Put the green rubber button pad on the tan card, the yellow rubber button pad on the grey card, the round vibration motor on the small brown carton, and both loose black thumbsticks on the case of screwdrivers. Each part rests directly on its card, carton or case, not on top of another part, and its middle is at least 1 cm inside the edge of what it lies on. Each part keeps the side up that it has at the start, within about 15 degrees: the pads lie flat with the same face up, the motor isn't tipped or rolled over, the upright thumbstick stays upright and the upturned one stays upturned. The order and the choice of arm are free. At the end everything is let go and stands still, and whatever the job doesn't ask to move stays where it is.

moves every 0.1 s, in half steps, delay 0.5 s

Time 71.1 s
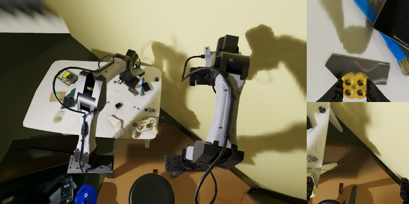C561 R551637356497588548600502501094 L472704392510599512575500434027

L502516505
L502510505
L502506507
L502504507
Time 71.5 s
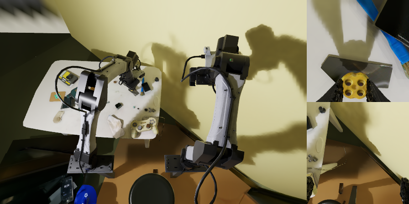C561 R551637356497588548600502501094 L471707392510599510575499434027

L502502507
L504502508
L502502507
L502502507
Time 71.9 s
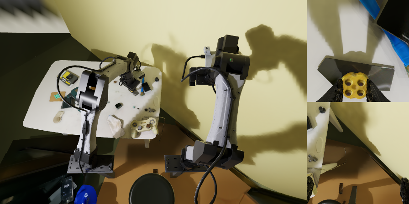C561 R551637356497588548600502501094 L471709391509599508575499434027

L501502504
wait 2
L499504497
L499504497
L499504497
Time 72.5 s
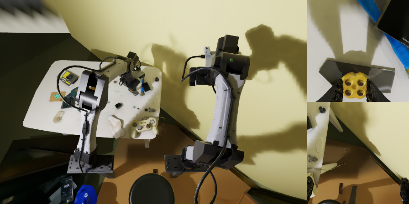C561 R551637356497588548600502501094 L472709392510599510575499434027

L499504497
L499502497
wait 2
L499500497497500501516
L499500497497500501516
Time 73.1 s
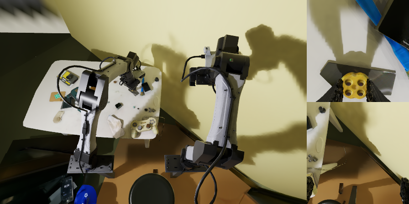C561 R551637356497588548600502501094 L472709393510599510575499434027

L499500497497500501509
hold
L500494500
L500494500
L500478500503500499500
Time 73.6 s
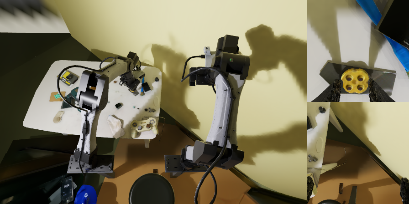C561 R551637356497588548600502501094 L472709393510599510575499434037

L500462500507500498500
L500448500510500495500
L500430500513500494500
L502412501518500492500
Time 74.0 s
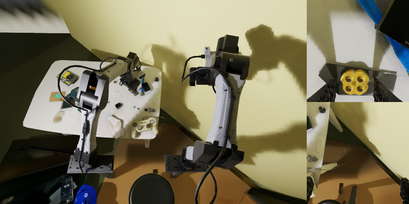C561 R551637356497588548600502501094 L472710393510599510575499434042

L504402501520502490500
L526402509524502487500
L549410517522502485500
L571430527521502482500
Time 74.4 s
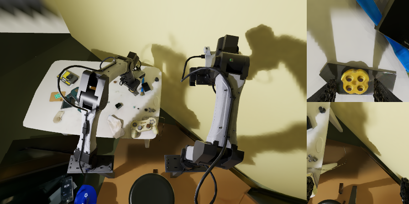C561 R551637356497588548600502501094 L472709393510599510575499434042

L590438539522502480500
L587454537517500481500
L588480540513498481495
L588500540509496482495
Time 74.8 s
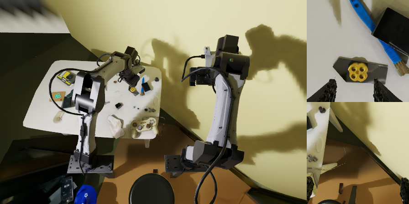C561 R551637356497588548600502501094 L473699395513597518575503434042

L586504539509496482500
L592506539509498480500
L590506540511498481500
L585506541511498481500
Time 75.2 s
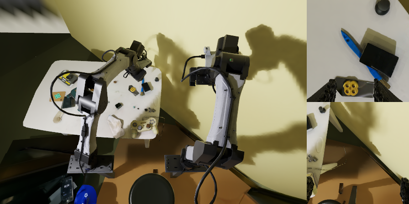C561 R551637356497588548600502501094 L484690400519594528573506432041

L565504532509498482500
L551510524505498485500
L539512520505498487500
L539516520505498487500
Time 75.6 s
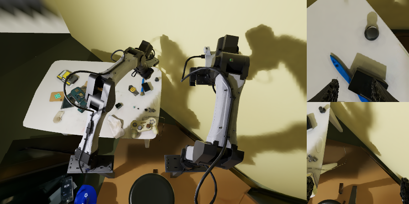C561 R551637356497588548600502501094 L495693405522593530573505432037

L539516516505498487500
L540510514505500487500
L537504515505500487500
L534502517505500487500
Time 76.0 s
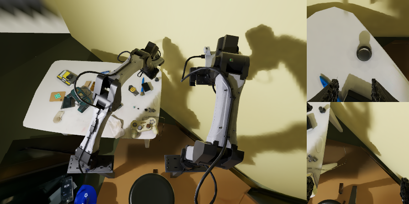C561 R551637356497588548600502501094 L502696408525592532573504432037

L534502517505500487500
L535506515505500487500
L534502512505500487500
L533498510505500487500
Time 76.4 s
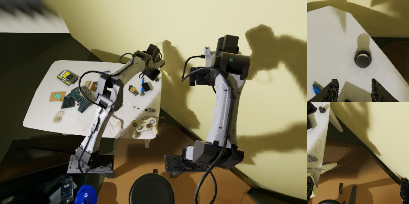C561 R551637356497588548600502501094 L504701409524592531574503432037

L531492509505500487500
L528490510505500487500
L528490510505500487500
L529490508505500487500
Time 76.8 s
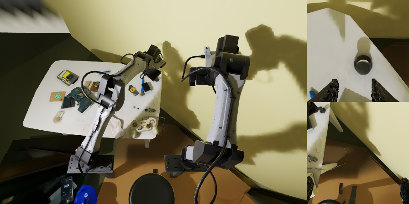C561 R551637356497588548600502501094 L505703410525592531574503433037

L525492507504500489500
L518494504503500492500
L509498503
L502500501
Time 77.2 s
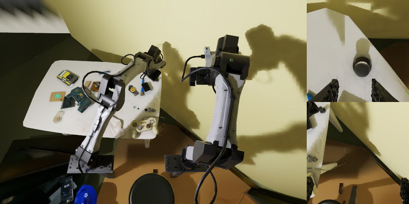C561 R551637356497588548600502501094 L505703410525592531574503433037

hold
hold
hold
hold
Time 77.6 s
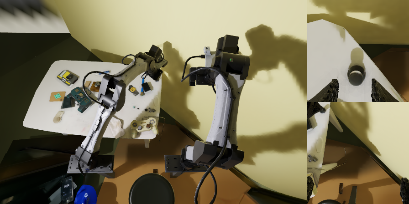C561 R551637356497588548600502501094 L508702411529590533574501433037

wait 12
L496512499
L498520499497500503500
L497522501
L499522504
L501522504497500503500
L501522504
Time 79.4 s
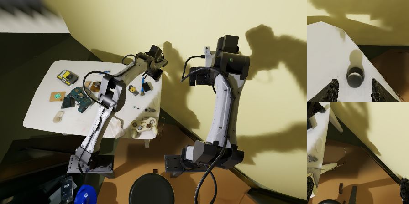C561 R551637356497588548600502501094 L509702411530589533574500433037

L501524504
L499520502
L499516502499500502500
L499516502
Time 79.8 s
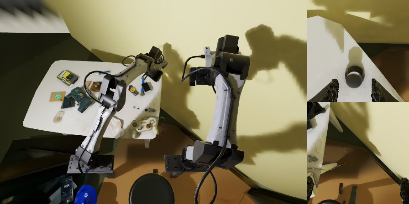C561 R551637356497588548600502501094 L509705411529590532574500433037

L499516504
L499516504499500502495
L499514504499500502495
L501510504499500502494
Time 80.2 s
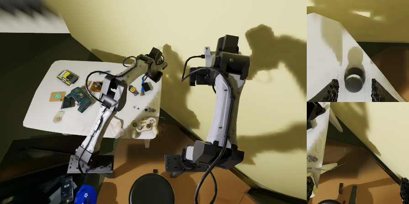C561 R551637356497588548600502501094 L509707411529591531574499433037

L501508504499500502494
L501504504500500500494
L499498502500500500494
L500494500500500500494
L500494500500500500494
L500496500500500500494
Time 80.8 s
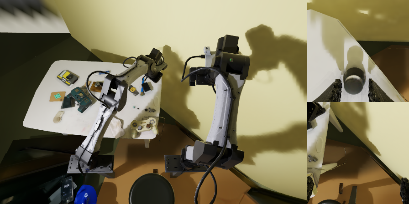C561 R551637356497588548600502501094 L509709411528591530574499433030

L498498499499500502495
L499500497499500502495
L498500499499500502507
L497504497
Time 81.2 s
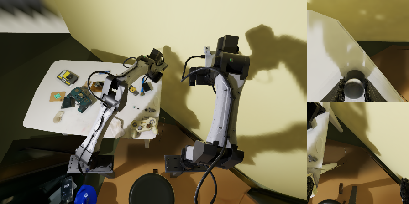C561 R551637356497588548600502501094 L509710411528591530574499433022

L499504497
hold
hold
hold
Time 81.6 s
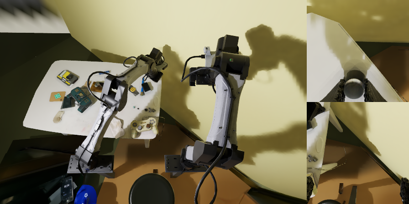C561 R551637356497588548600502501094 L509709411528591530574499433022

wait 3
L498504499
hold
hold
L500488500503500499500
L500472500505500498500
L500456500506500496500
L499440502508500494500
L498412506513498492500
L492390506517496489500
L468376508519494490500
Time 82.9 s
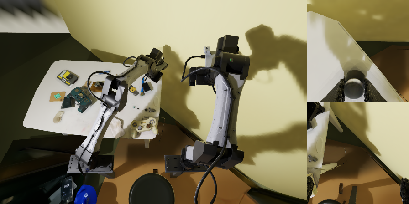C561 R551637356497588548600502501094 L509709411528591530574499433022

L448370513521490488500
L439382521521490488500
L424404528520486490500
L418424528518486492500
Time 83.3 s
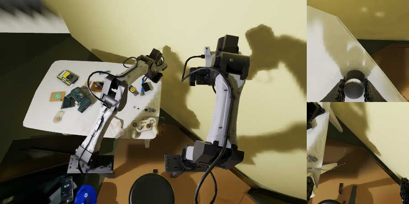C561 R551637356497588548600502501094 L508709410527592529574499433022

L417436524515488493500
L415436523517488493500
L415432525520488492500
L420430522520488492500
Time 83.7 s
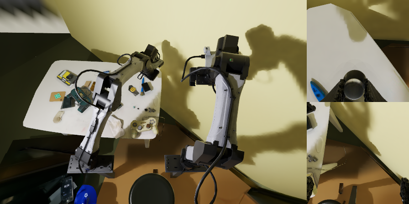C561 R551637356497588548600502501094 L501699409527591532576499436022

L419430524520488492500
L419434524519488494500
L418438522518488496500
L416440521517488495500
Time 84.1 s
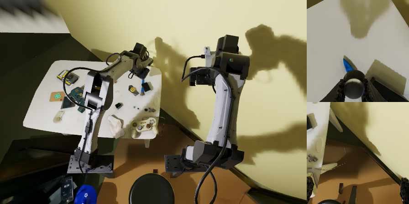C561 R551637356497588548600502501094 L486699409524591533582500442022

L415440518517488495500
L415440518518488496500
L416440517518486498500
L416440517518486498500
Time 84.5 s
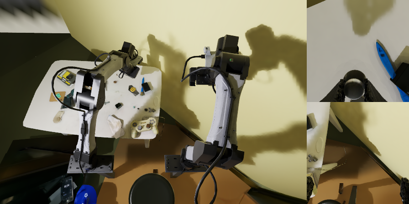C561 R551637356497588548600502501094 L472698411521591536586500449022

L417440517518488498500
L414442516518486498500
L412444515516486497500
L414444514516486497500
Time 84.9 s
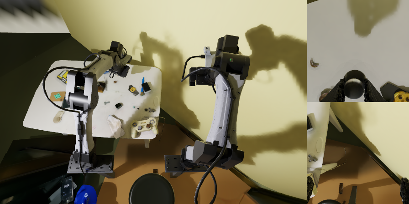C561 R551637356497588548600502501094 L458698412516591537590501457022

L414444514517486500500
L415446512517486500500
L418446511515488499500
L413446511517488500500
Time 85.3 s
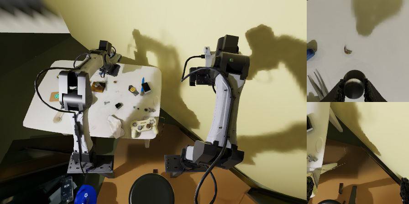C561 R551637356497588548600502501094 L444697413512592538594502466022

L411444513517486500500
L414444514515488499500
L416444517517488500500
L415446518517488500500
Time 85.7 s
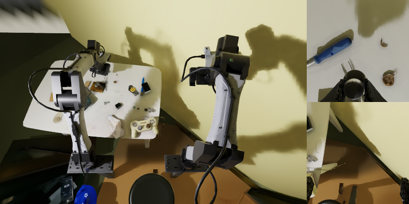C561 R551637356497588548600502501094 L430697414508592539597502475022

L417454517513488498500
L416460517511490498500
L416468515510490497500
L419484507506492496500
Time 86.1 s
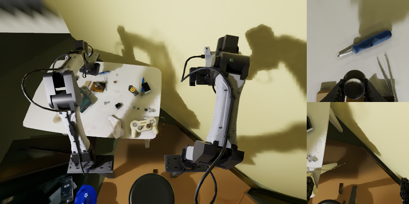C561 R551637356497588548600502501094 L415696414503591541599503485022

L420490505504492495500
L419490507504492495500
L421486508506492496500
L421488506506492496500
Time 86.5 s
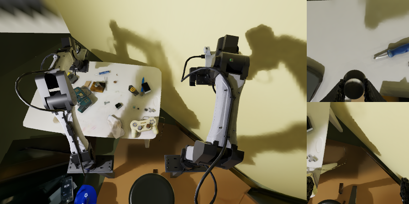C561 R551637356497588548600502501094 L400692416498589545600505494022

L420490505504494495500
L421494506504494495500
L428510504502496494500
L444522501499496491500
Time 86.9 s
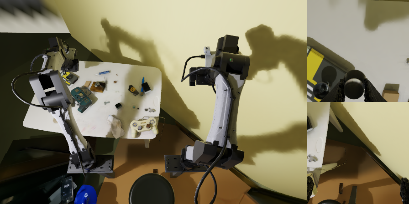C561 R551637356497588548600502501094 L385692416495589545600505502022

L457526502499498491500
L468522501499500491500
L483506500500502494500
L492502504502502494500
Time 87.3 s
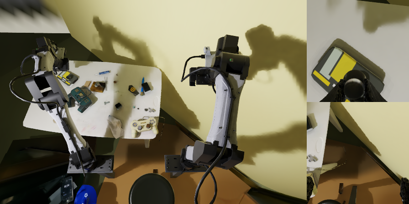C561 R551637356497588548600502501094 L371693417492589545599505509022

L499502504502504494500
L501506504502504494500
L501506504502504494500
L501504503502502494500
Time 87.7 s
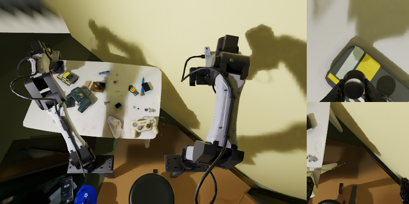C561 R551637356497588548600502501094 L363700417492590542599503512022

L501502504504502495500
L500496506506502496500
L500500506504502495500
L500504506504502495500
